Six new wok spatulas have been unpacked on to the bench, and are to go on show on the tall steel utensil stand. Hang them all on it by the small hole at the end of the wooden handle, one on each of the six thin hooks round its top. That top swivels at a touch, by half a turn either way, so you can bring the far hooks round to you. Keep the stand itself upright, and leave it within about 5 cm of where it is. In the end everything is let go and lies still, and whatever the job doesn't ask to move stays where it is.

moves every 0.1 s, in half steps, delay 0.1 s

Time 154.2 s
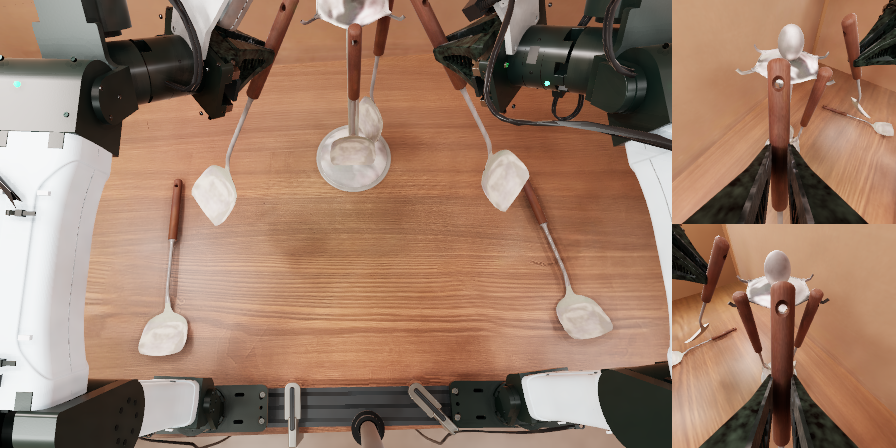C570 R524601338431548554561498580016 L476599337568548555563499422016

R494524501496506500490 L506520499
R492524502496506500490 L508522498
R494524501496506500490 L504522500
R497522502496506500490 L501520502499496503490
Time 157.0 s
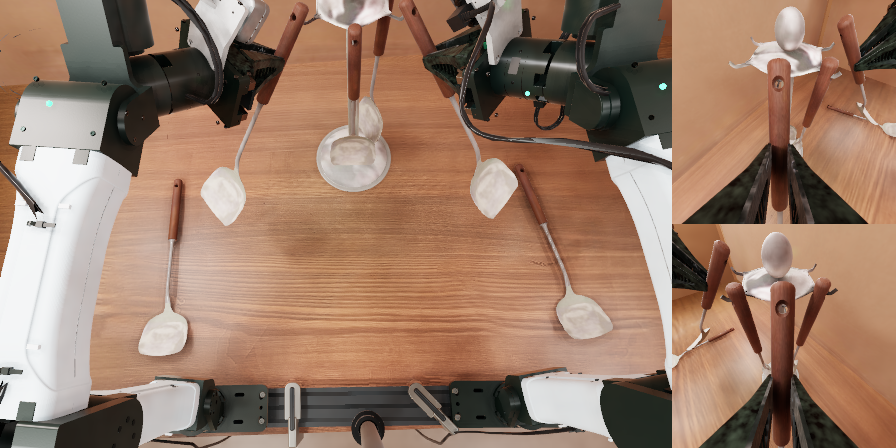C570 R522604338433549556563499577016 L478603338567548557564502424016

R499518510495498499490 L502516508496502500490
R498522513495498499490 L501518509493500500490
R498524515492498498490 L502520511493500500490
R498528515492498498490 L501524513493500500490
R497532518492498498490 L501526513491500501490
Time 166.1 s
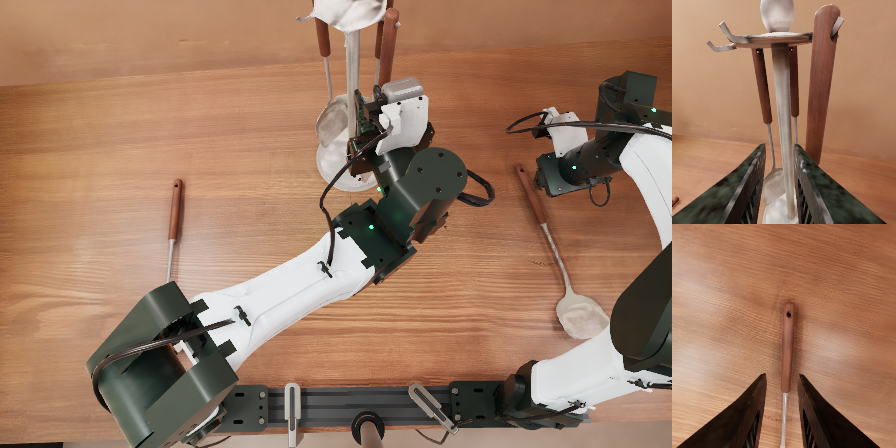C570 R583676330494598519597501523029 L501620336470504595595511530026

R508502502491504494500 L431512486492500484500
R507500500495502496500 L432514488492500484500
R504496500 L427524488487502487500
R503494498 L417534487484502489500
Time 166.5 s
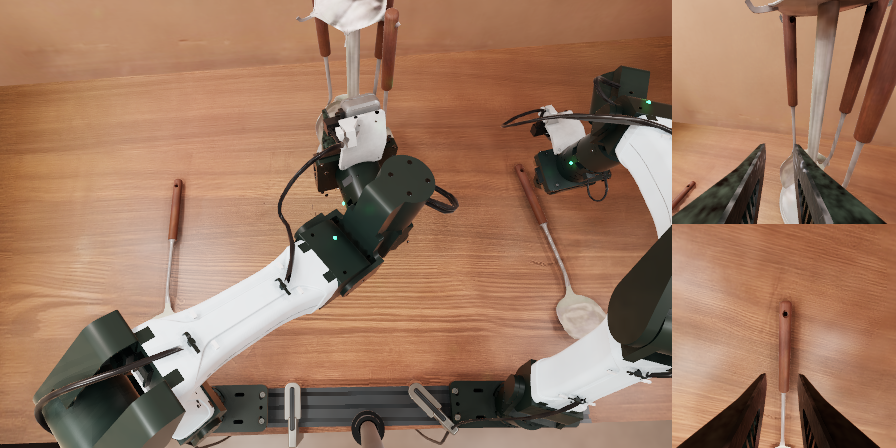C570 R584677330496599517598500522029 L490625333470513595595510529026

R502494499 L435522490487502487500
R502494499 L438524491487504487500
R503496501 L433532489484504489500
L420540488480504491500
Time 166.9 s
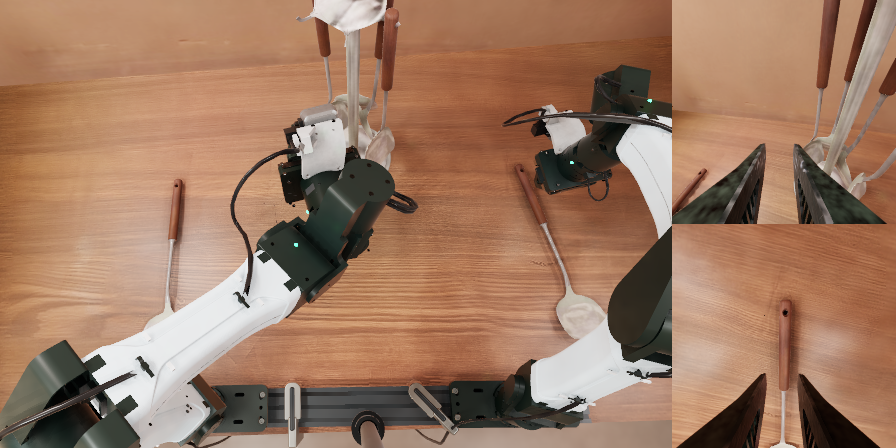C570 R584676330496599516598500522029 L479631331471522593596508528026

L438528491486504492500
L440530490484504493500
L434538488480504494500
L420544488477504493500
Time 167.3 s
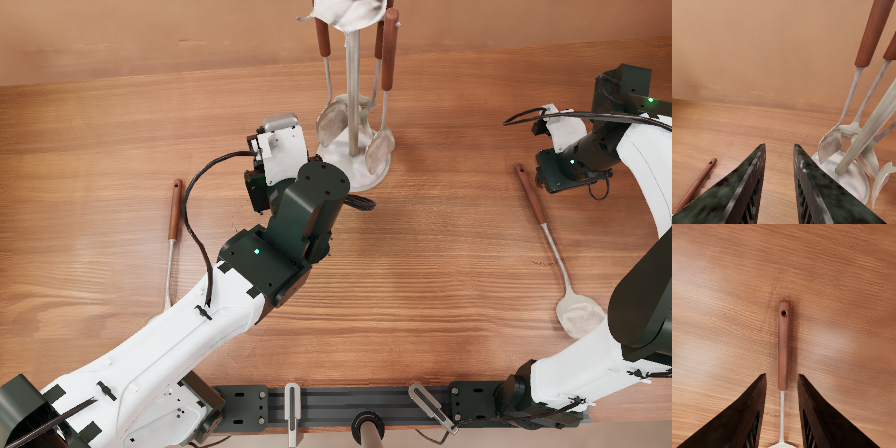C570 R584676330496599516598500522029 L468636329472531591596508527026

L445530491484504493500
L447532490482506494500
L442540489478508495500
L426546486476506496500
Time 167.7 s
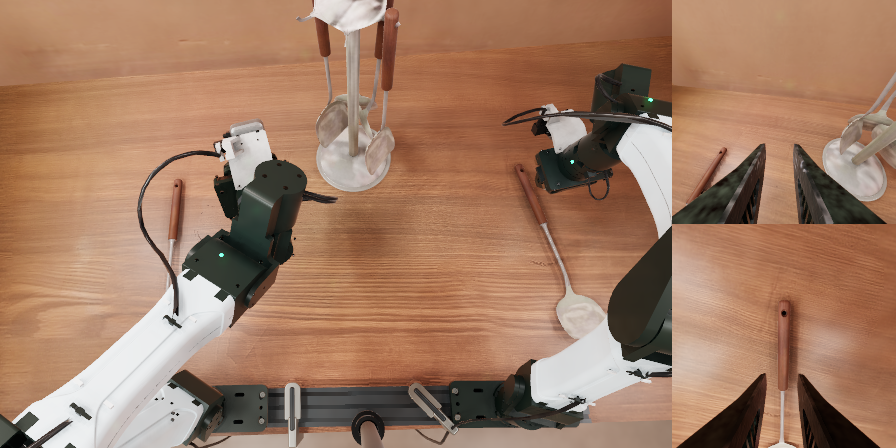C570 R584676330496599516598500522029 L457642328474540588596506526026

L429546487476510496500
L431548486474512495500
L438548486472512496500
L442548486472514496500
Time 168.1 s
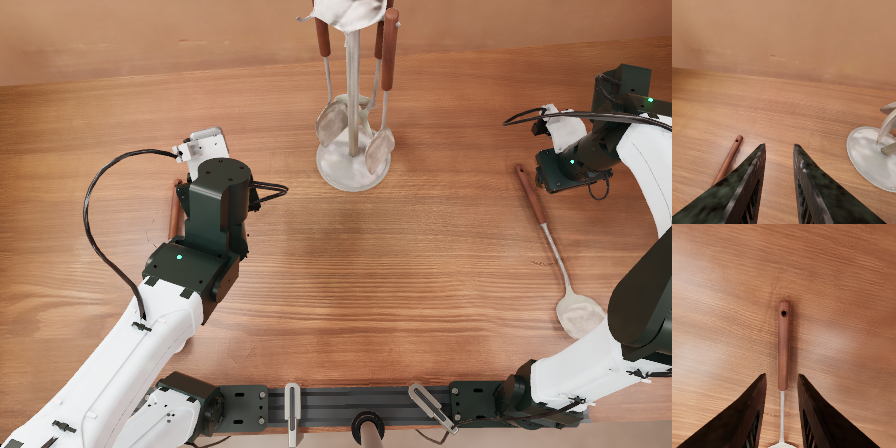C570 R584676330496599516598500522029 L444649327475552582596506526026

L441548487474514495500
L447544485475514497500
L447550485472514496500
L445556487468516494500
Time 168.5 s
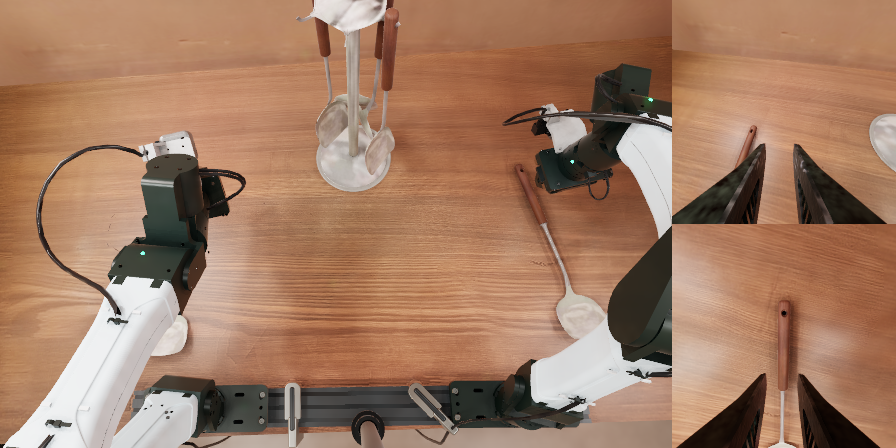C570 R584676330496599516598500522029 L433655326478562576597506523026

L454548490474514495500
L460536496475514494500
L459526502474516492500
L453522503471514492500
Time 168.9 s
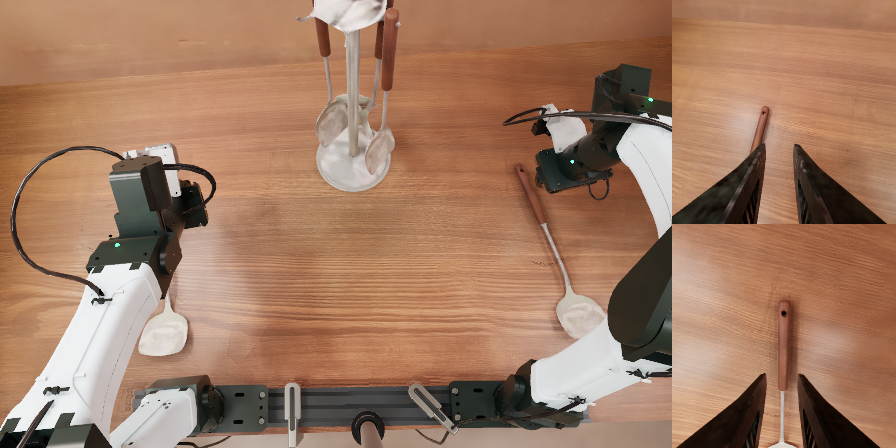C570 R584676330496599516598500522029 L424666322482576563598506520026

L455510511474514492500
L463504513475514494500
L466504514475514494500
L478496513485510495500
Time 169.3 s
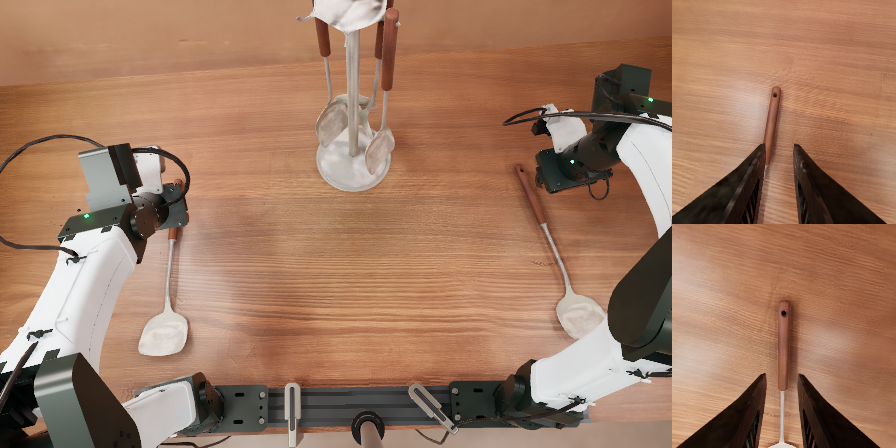C570 R584676330496599516598500522029 L418671321488587547599505516026

L479494512485510495500
L480494510482508494500
L479492512488506496500
L478494511486506497500
